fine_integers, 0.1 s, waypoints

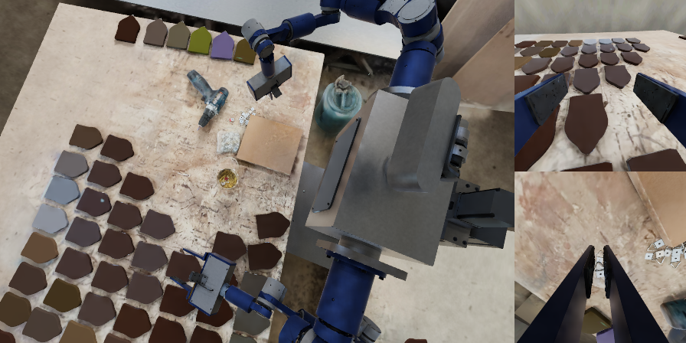R 338 -302 63, -8 -11 -99, 57 81 -14, 10. L 390 393 117, 92 -1 -38, -1 -100 0, 86. Camera 210 184 1001, 7 -19 -98, -93 -37 0
33787,-30244,6316,-9290,-29455,2080,987,39000,39285,11711,26068,-54,17397,8600

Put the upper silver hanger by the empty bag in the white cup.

33977,-30220,9333,-9361,-29467,2052,744,38978,39291,11713,26082,-63,17395,8600
